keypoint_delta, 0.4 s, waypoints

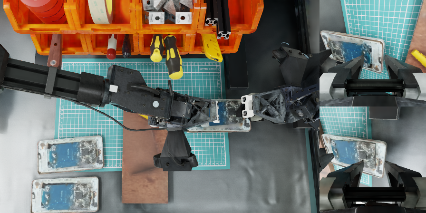R 236 629 99, -41 91 0, 91 41 1, 39. L 98 635 89, 39 92 1, -92 39 -2, 39. Camera 689, 3 98 18, 100 -3 0

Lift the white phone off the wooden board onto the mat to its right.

R508519507501501498501501500 L514512510512496499502496499
